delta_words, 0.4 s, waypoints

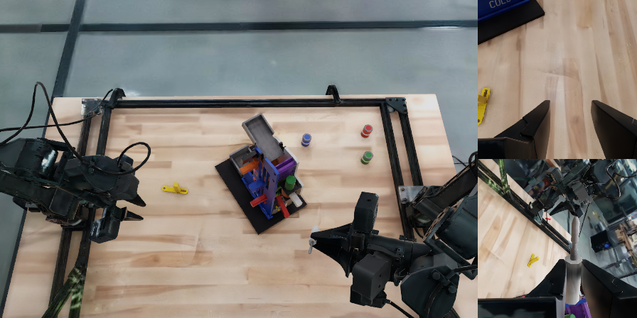R 127 656 159, -90 33 29, -7 -76 64, 11. L -228 817 263, 57 81 -13, -2 -14 -99, 30. Camera 1041, -1 90 43, 100 1 0

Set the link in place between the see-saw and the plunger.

R left 15 down 67 near 64 tipaway 15 ccw 5 tipright 9 close 11 L right 0 tipaway 0 open 1
